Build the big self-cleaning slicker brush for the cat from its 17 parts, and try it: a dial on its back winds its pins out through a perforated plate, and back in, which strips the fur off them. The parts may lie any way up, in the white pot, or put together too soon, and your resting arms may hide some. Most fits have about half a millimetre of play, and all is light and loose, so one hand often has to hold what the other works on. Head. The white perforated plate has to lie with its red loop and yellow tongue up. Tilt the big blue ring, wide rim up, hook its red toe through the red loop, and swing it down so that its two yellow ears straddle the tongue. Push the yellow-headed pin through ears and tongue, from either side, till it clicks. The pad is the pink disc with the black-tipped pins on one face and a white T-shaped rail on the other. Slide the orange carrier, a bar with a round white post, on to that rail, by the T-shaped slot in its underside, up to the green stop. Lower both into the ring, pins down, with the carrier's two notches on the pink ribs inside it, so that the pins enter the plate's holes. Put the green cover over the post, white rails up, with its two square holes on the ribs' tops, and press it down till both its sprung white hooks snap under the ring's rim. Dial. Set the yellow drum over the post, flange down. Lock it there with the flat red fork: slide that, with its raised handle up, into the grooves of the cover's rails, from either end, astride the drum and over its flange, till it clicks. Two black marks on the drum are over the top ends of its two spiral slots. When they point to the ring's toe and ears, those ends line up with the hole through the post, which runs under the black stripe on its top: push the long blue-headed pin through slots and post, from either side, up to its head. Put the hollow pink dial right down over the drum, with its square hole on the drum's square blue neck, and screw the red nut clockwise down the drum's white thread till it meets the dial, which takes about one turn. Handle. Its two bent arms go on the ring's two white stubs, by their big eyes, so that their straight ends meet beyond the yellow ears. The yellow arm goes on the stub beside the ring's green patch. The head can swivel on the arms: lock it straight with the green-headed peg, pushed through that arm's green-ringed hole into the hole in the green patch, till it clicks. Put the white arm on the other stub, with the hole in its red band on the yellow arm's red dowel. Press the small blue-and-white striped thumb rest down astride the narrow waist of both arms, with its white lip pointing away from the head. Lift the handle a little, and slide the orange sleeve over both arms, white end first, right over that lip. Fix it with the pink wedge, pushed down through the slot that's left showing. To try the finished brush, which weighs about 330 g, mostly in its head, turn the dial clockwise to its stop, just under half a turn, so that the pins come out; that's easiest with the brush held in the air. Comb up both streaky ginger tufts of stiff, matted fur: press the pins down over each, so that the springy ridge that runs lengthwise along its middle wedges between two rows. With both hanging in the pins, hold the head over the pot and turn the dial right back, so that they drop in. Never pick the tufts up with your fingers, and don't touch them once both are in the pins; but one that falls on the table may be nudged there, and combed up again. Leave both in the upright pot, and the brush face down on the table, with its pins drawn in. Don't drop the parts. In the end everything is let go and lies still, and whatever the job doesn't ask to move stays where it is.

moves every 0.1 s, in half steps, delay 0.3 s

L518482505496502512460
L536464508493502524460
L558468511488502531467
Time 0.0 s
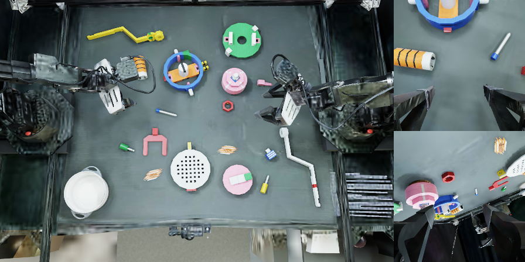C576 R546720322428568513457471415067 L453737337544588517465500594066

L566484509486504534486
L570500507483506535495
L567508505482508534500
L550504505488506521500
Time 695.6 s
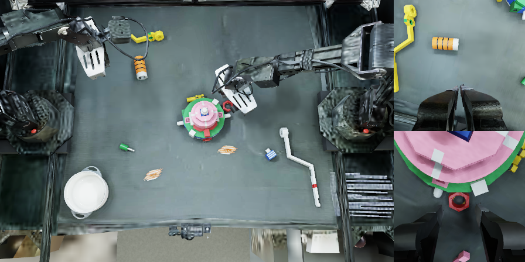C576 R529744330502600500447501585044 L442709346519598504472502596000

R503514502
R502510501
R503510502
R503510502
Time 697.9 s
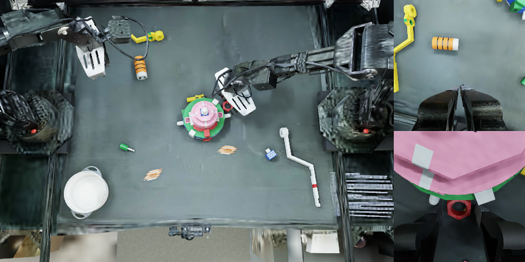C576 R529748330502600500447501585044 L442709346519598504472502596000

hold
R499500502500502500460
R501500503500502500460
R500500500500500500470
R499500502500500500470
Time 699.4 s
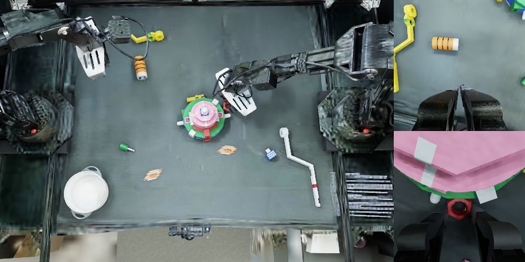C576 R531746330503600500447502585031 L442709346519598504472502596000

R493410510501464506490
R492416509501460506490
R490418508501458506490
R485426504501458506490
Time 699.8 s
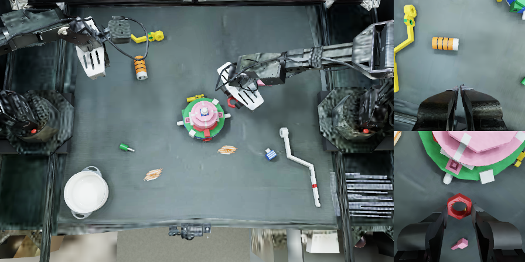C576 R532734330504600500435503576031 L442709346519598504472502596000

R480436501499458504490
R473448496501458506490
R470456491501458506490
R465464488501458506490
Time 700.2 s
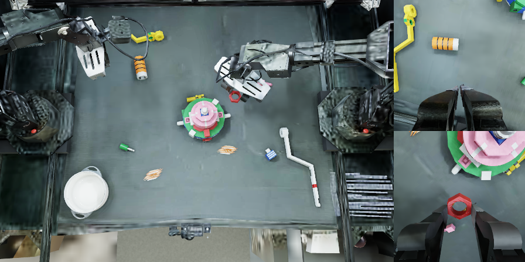C576 R532724331504600500417503555031 L442709346519598504472502596000

R463470484499456504490
R463478484499456504490
R461480483501456503490
R460480480501456503490
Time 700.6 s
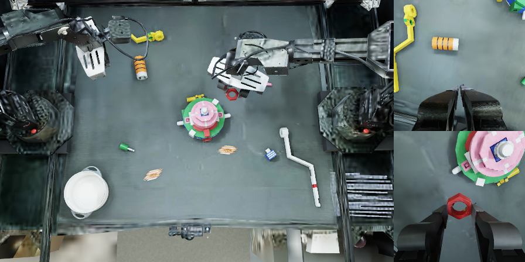C576 R528719330502600501405502533031 L442709346519598504472502596000

R460480480501454503490
R462478481499454504490
R461478483499456504490
R460478480499456504490
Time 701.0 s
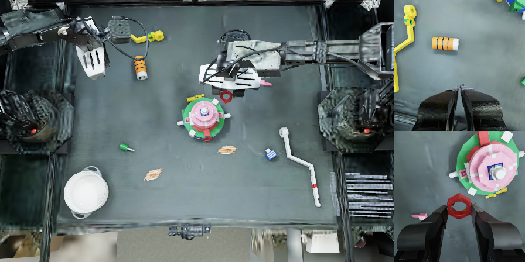C576 R523717327502600501400502506031 L442709346519598504472502596000

R459478482501456503490
R460482480501456503490
R460486480499456504490
R462494481499458504490
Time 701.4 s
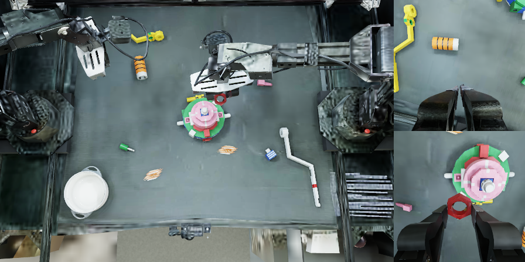C576 R518715325502600501402502479031 L442709346519598504472502596000

R466498482499464504490
R469498481499470504490
R476492486499482504490
R478494490499484504490
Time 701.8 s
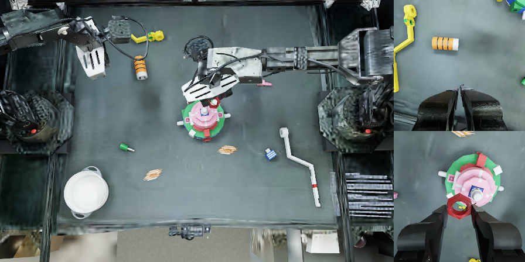C576 R513715323502600501410502456031 L442709346519598504472502596000

R476494489500482507490
R476494489500478507490
R474494485499478504490
R476494486499482504490
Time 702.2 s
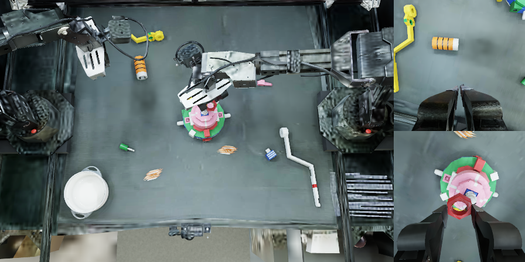C576 R511717322502600501416502446031 L442709346519598504472502596000

R480490491499490504490
R486488493501494506490
R486486493500496507490
R487486494500496507490
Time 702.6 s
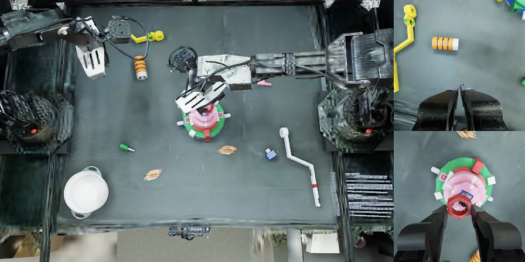C576 R509718320502600501421502439031 L442709346519598504472502596000

R487486494498496506490
R490486493
R490486493
R489486495
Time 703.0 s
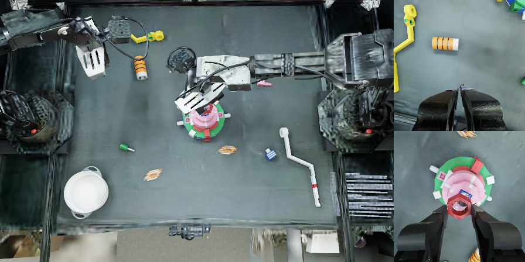C576 R509718320501600501421502438031 L442709346519598504472502596000

R489486495
R489486495
R491486496
R490486493
R489486495
R489486495
R489486495
R489486495
R489486495
R489486495
R489486495
R491488496
R493488495
R491488496
R491488496
R493488495
R491488496
R491490496
R489492495
R489494495
R487496494
R487498494
R487498494
R489496495
R489494495
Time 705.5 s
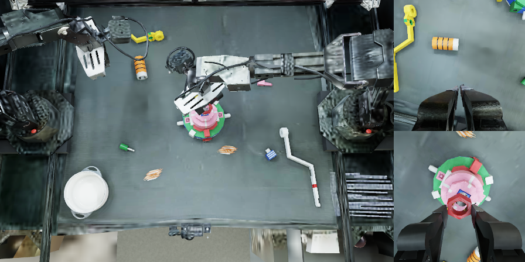C576 R508718320501600501422501438031 L442709346519598504472502596000

R489492495
R491492496
R491492496
R492492494
R492492494
R492492494
R491492496
R491492496
R492492494
R492492494
R492490494
R491492496
R492492494
R492492494
R491490496
R492492494
R492492494
R492492494
R489490495
R492492494
R492492494
R492492494
R491490496
R492498494
R490504493498498503490
R490504493
R495506494
R496506495
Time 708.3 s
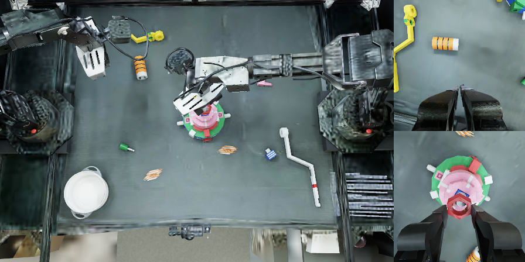C576 R507719320500600500422501438031 L442709346519598504472502596000

R497510498500498500490
R498512496
R498510496
R499516497
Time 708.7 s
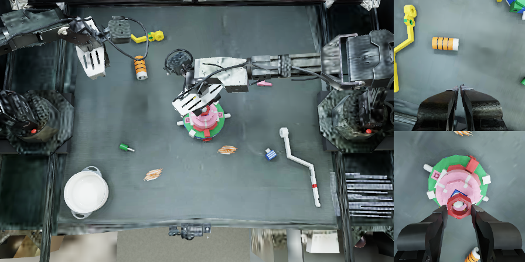C576 R507720320500600500422500438031 L442709346519598504472502596000

R500500500500500500490
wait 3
R504502501
R507500500499500497490
R507502500
R504500501
R504504501
R504508498
R503508499499500497490
R502508501
R502508501
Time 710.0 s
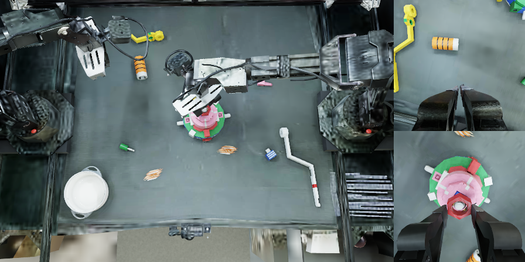C576 R507721320501600500422501438031 L442709346519598504472502596000

R501506498499500497490
R500506500
R501506498
R500506500
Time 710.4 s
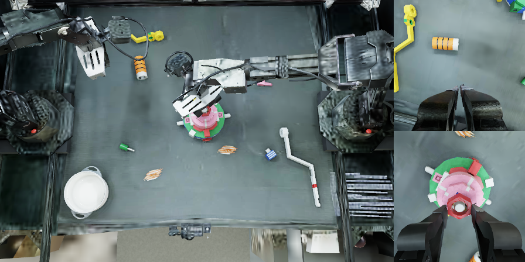C576 R507722320502600500422502438031 L442709346519598504472502596000

R501506498
R500506500
R500506500
R500506500
R500506500
R500506500501500503490
R500504500503500507490
R500500500503516507490
R503500499502532501490
R502498501502542501490
R504498501500544500490
R503496502500544500490
R503494502500544500490
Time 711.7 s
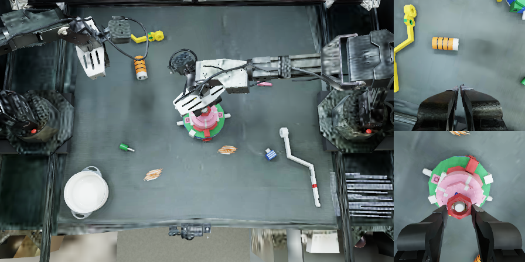C576 R508722320500600501413501451031 L442709346519598504472502596000

R505496503500544500490
R504494501499544502490
R504494501501544503490
R503492499501546503490
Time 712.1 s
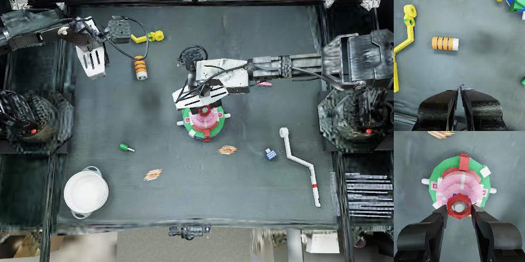C576 R508722320501600501403502477031 L442709346519598504472502596000

R504492501500546500490
R504492501500544500490
R503492502501544503490
R504492501501544503490
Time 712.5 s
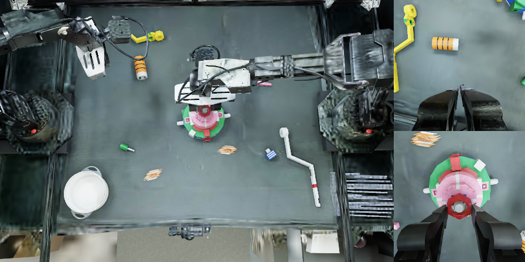C576 R509722320502600501400502505031 L442709346519598504472502596000

R503490499501544503490
R506492499500544500490
R504492501500546500490
R504492501499544502490
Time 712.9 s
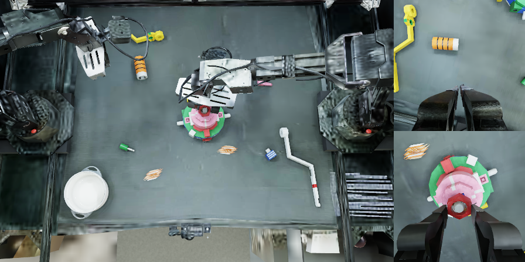C576 R509722319502600501405502533031 L442709346519598504472502596000

R504492498501544503490
R504490498502544501490
R503490499502544501490
R504492498502544501490
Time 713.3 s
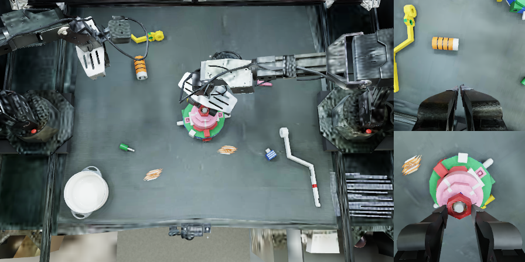C576 R510722319502600500419502558031 L442709346519598504472502596000

R503490499501544503490
R504492498501544503490
R502492497501544503490
R503492499502544501490
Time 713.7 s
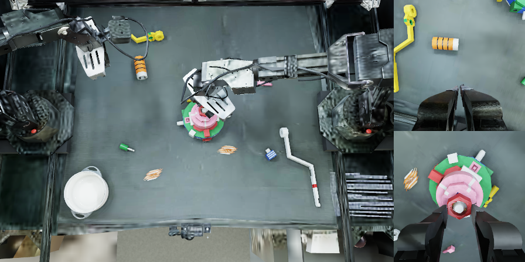C576 R510722319503600500438502579031 L442709346519598504472502596000

R503492499500544500490
R504492498500542500490
R502492497502544501490
R503496495502544501490
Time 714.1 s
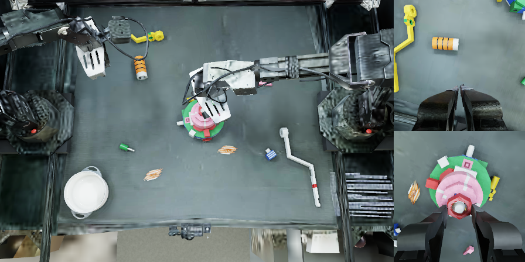C576 R510723318503600499463502593031 L442709346519598504472502596000

R503496495501526503490
R504496498499510502490
R503494499
R501494498
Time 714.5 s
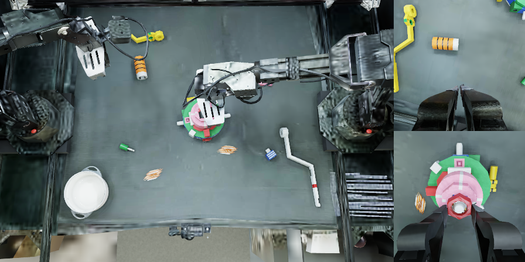C576 R510723318503600499487501599031 L442709346519598504472502596000

R500500500
R500500500
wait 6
R501500498500500500528
R500500500500498500528
R502500501500498500524
R501498498500498500505
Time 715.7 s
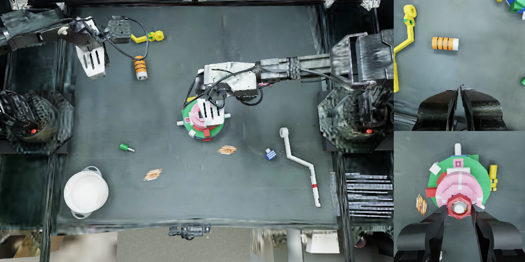C576 R510723318502600499488501599034 L442709346519598504472502596000

hold
hold
hold
R493496500
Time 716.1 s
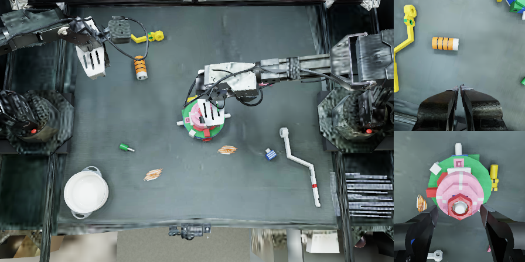C576 R510723317502600499488502599058 L442709346519598504472502596000

R488494499
R491496499500454500500
R490496500500412500500
R492496502499390502500
R492496502501386503500
R493498503501386503500
R492498504501388503500
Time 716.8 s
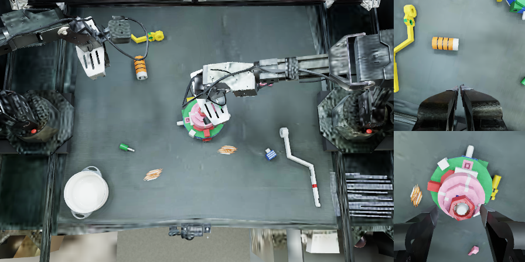C576 R510723317503600499445502584058 L442709346519598504472502596000

R491496506501388503500
R490496508502386501500
R492496509502386501500
R490496508501386503500
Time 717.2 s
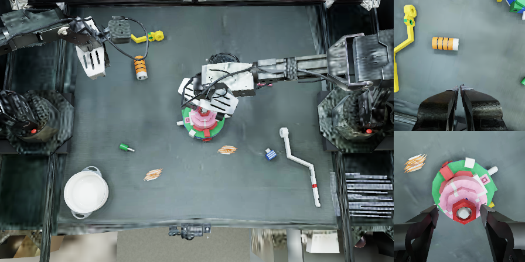C576 R510723317502600500403501524058 L442709346519598504472502596000

R491494506501386503500
R491494506501388503500
R489494505501386503500
R488496504501386503500
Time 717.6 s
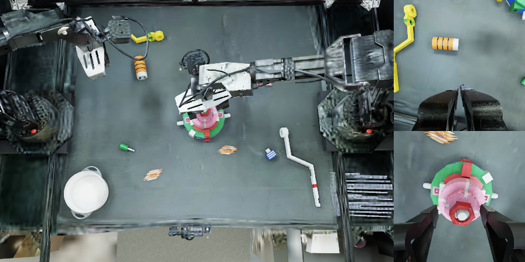C576 R510723318501600501413501452058 L442709346519598504472502596000

R489496502501386503500
R490494500499386502500
R491494499499384502500
R488494496499384504500
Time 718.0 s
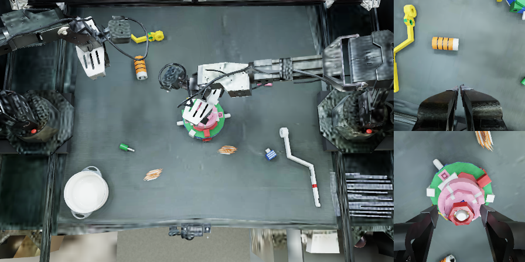C576 R509723319500600500468500405058 L442709346519598504472502596000

R488494496499386504500
R490494493499386504500
R492494494499384504500
R495494494499384502500
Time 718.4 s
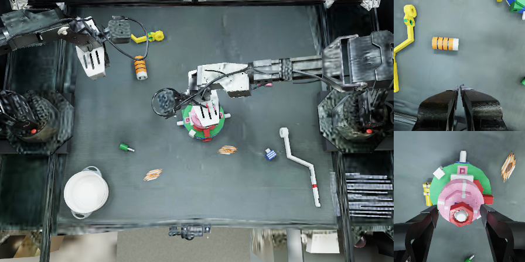C576 R508723319500600499540499409058 L442709346519598504472502596000

R495492494499384502500
R496490495498386503500
R497490493498386503500
R497488493498384503500
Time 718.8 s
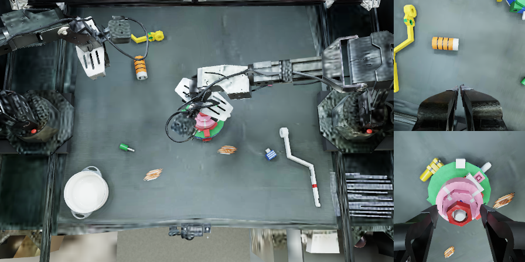C576 R508724318501600498592499461058 L442709346519598504472502596000

R497488493498384503500
R497488493498386503500
R499488494498428503500
R498488496499472504500
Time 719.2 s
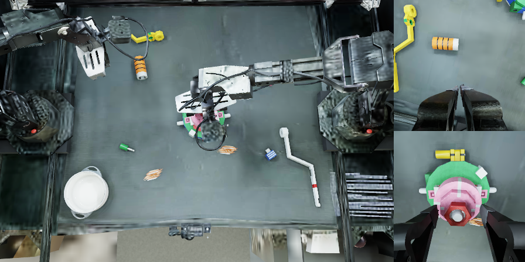C576 R508724318502600498594499534058 L442709346519598504472502596000

R497488498499494504500
R498486496
R498488499
R498488496
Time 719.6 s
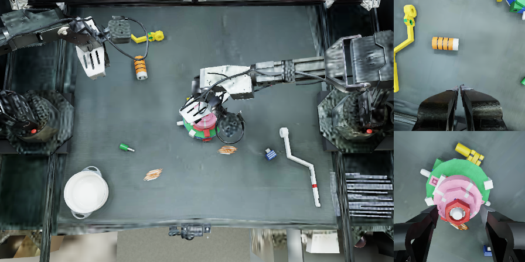C576 R508724317502600498579500561058 L442709346519598504472502596000

R499490497
R498488496
R498488496
R499488497
R497488498
R498488496
R497488498
R498488499
R498488496
R497488498
R499488497
R497488498
R498488496
R499488497
R499488497
R499490497
R497488498
R498490496
R498490496
R498490499
R498488496
R499486494
R498486496
R498488496
R495490497
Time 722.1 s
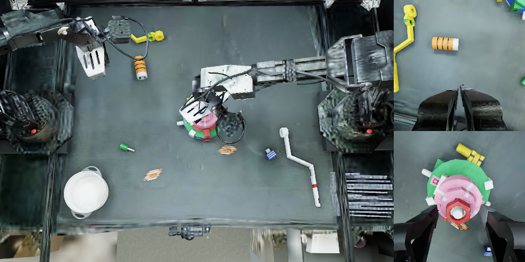C576 R508724317502600498579500561058 L442709346519598504472502596000

R496492495
R496492495
R497492498
R496492495
R498492496
R498492496
R496492495
R498492496
R498492496
R496492495
R496494495
R496492495
R496492495
R496492495
R498492496
R496492495
R498492496
R496492495
R498492496
R495490497
R497492498
R496492495
R497492498
R498492496
R496490495
R496492495
R498492496499500502460
R498492496499500502460
R497496498499500502460
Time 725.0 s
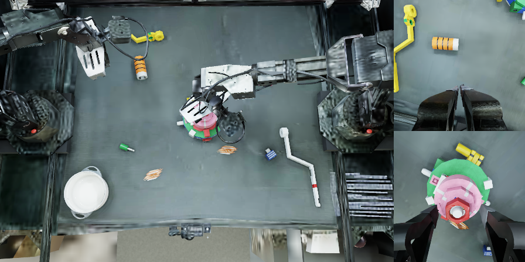C576 R508723317502600498579500561058 L442709346519598504472502596000

R496494499501500503470
R497496498500500500470
R497494498499500502470
R498496499
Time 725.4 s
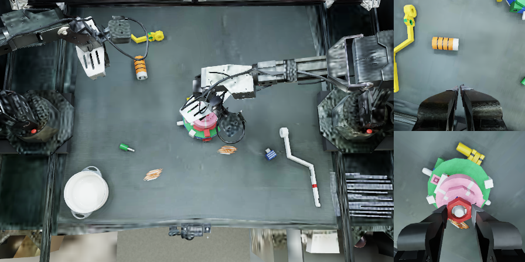C576 R508723317502600497579500561031 L442709346519598504472502596000

R497496501
R497496501
R497496501
R497496501
R497496501
R498496499
hold
R497496501
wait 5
R497496501
hold
hold
hold
R499498502502532501490
